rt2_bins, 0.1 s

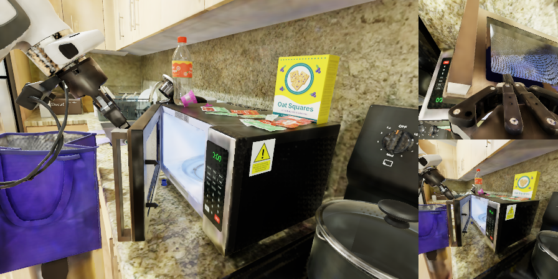R 555 -9 259, 54 -19 -82, 34 94 0, 0. Camera 322 -461 391, 72 63 -28, 67 -74 7

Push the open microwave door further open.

0 136 120 128 128 128 128 255
